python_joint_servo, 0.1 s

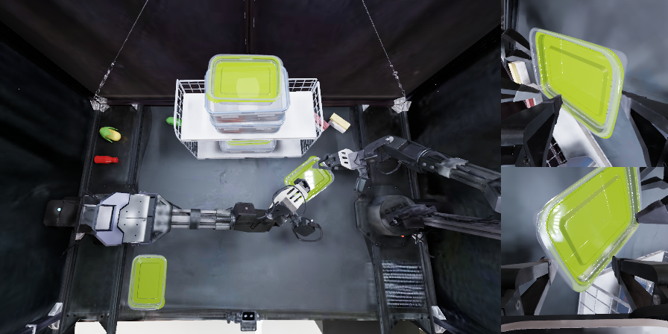R joints -70 -7 60 -115 -50 -39, 165 -244 52, -12 68 -72, -13 71 70, 56. L joints -1 42 -16 52 37 12, 90 -165 51, 47 -56 -68, -45 51 -73, 60. Camera -3 -3 771, 22 0 -97, 0 -100 0
right.servo_j([-1.215, -0.122, 1.046, -2.006, -0.881, -0.683])
right.gripper.move(0.056)
left.servo_j([-0.020, 0.738, -0.286, 0.901, 0.654, 0.209])
left.gripper.move(0.060)

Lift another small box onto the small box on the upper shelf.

right.servo_j([-0.905, -0.155, 1.098, -1.746, -0.686, -0.611])
left.servo_j([-0.012, 0.546, 0.025, 1.047, 0.593, 0.018])
left.gripper.move(0.059)
